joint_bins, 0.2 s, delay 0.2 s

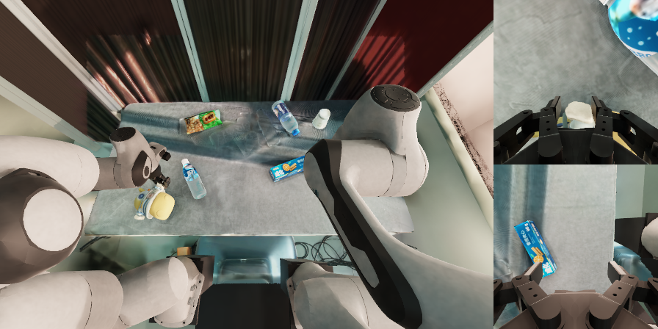R joints 1 -41 1 -155 -1 113 46, 327 -245 298, -1 -3 -100, -100 -1 1, 85. L joints 23 4 -5 -154 12 151 -16, 359 377 60, -14 5 -99, -37 -93 0, 41. Camera 108 -22 864, 40 3 -92, 3 -100 -2

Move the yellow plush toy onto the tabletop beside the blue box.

128 128 128 128 128 128 128 255 127 128 129 128 128 129 127 0
